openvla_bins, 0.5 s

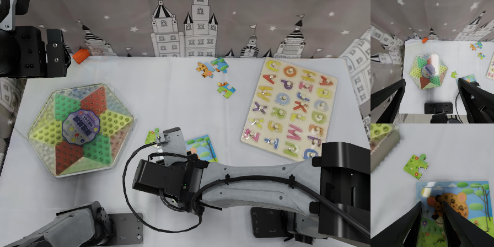R -30 99 672, -18 -15 97, 95 -27 13, 39. L -249 -106 432, -3 -13 99, 100 -4 2, 98. Camera 684, 1 -35 -94

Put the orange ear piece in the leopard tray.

128 128 128 128 129 128 135 128 128 128 128 128 128 255
